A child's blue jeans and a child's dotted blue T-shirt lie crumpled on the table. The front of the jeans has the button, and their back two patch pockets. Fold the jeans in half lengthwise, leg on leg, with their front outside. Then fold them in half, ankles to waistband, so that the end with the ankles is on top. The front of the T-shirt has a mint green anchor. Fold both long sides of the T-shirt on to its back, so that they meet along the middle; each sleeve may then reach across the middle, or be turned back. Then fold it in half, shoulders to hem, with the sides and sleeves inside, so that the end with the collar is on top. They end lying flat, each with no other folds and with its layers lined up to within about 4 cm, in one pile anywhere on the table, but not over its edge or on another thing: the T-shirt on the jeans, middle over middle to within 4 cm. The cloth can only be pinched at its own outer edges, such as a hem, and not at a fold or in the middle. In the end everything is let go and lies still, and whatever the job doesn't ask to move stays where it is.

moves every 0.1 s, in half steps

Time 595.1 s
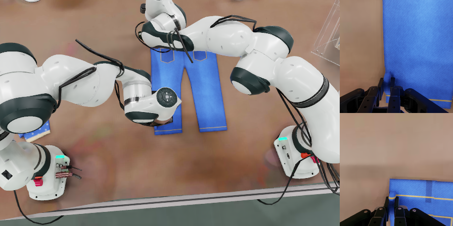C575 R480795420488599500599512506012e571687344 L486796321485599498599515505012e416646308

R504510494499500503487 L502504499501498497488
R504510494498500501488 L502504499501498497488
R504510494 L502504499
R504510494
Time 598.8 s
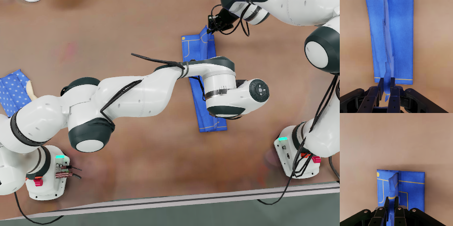C575 R548775423451587496587549505012e610643340 L552772325485599507599515507012e446683302

R541564510501500547490 L514518506505500497490
R527556509499498543490 L509512504504502500490
R517548511499498541490 L505510504
R504524512499498530490 L502502504
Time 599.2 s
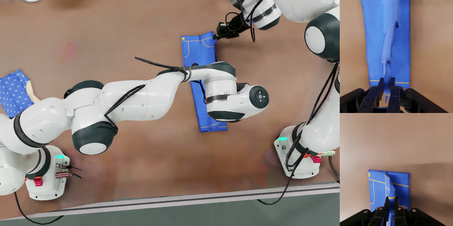C575 R555786422435576496576565504012e614647348 L553776325486598510599514507012e447685301

R495504516501498520490 L500496504
R485488519501498511526 L500490504498500501527
R481486516501498506526 L500486504498500501527
R481486516501498506526 L499486503498500501527
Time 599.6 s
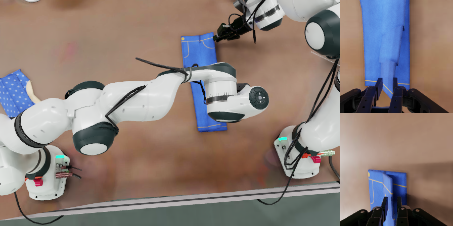C575 R555787422432573496573568504024e616649351 L554776325486598511599514507025e448686301

R487488518501498506518 L499488503498500501518
R498470519500500504509 L498470501498500501509
R512454514 L496452497
R527430495504496498500 L487420496
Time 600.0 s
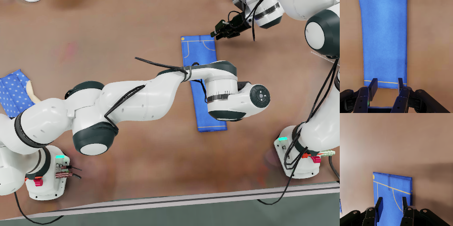C575 R554784424430572497572570506038e616648350 L555773326487599511599512507039e447685301

R541406475506492495500 L472392494498500505500
R535412419520476486500 L433394501496502506500
R528432414515478486500 L426416500495502507500
R520452373527468477500 L381434505493502508500
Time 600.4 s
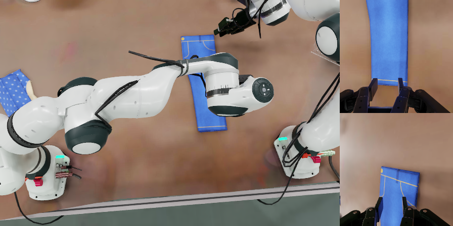C575 R556774420433574496572567517038e619642342 L553760328487598513599512508039e443676302

R516472342537456468500 L337450511492502506500
R513480309547442460500 L305454514491502505500
R512478290550432457500 L275456516492502506500
R515472288551428458500 L242472508492504511500
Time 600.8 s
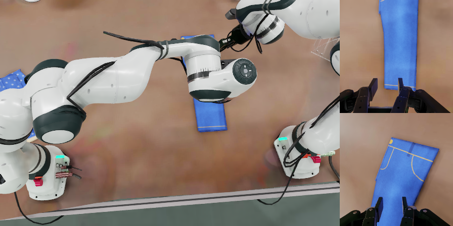C575 R553773396447585495572548550038e620634326 L539747337492599513599507510039e430657305

R522468291549426459500 L218502493492510515500
R528468299547424460500 L208528483491512518500
R531470305543422460500 L203544476489516519500
R529470310538424460500 L211544479488518515500
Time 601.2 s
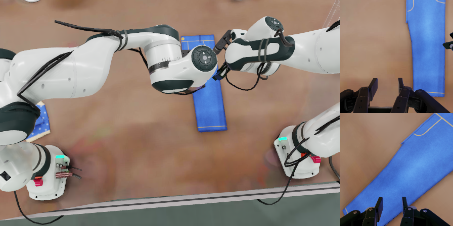C575 R552771365467594494550523584038e625629306 L508745342487599511599512506039e409639300

R525470316535424462500 L231528487488522508500
R523472320532424461500 L253504500491524500500
R524472331527428464500 L267492505494528496500
R524474344522432464500 L274492505493532495500
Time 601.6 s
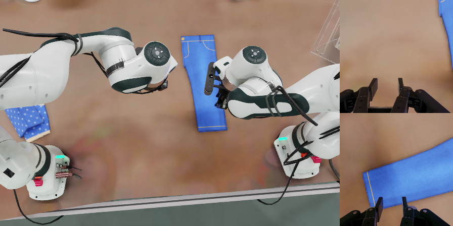C575 R551768336488599496513506599038e633629289 L476747345484598508598516493039e391630289

R523478383518446473500 L277500504492536493500
R522482415513458478500 L283508501492540493500
R518486457511478486500 L287514501491542491500
R515490486507490492500 L291518499491544491500
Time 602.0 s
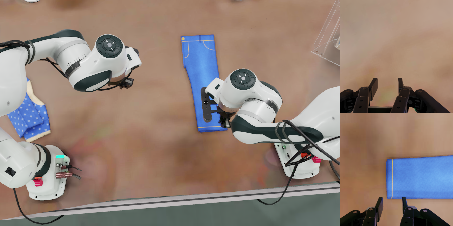C575 R553767321498600499490501600038e638630281 L446748349486599506595515474039e375627276

R510492502507498496500 L297520498491544491500
R508492507505502497500 L301520498490544489500
R508492507505502497500 L304520499492544488500
R508492507505502497500 L305520501495546489500
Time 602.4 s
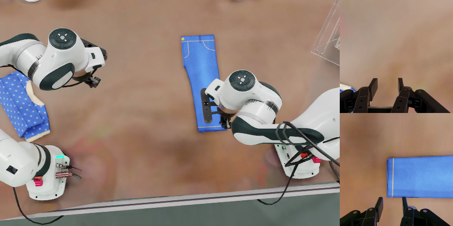C575 R553767321500600499489501599038e639630281 L417751353490599502589510455039e362629265

R505492506 L306520502497546490500
R503492505 L310522502497548490500
R502494504 L315522502497548490495
L319524502497548490495
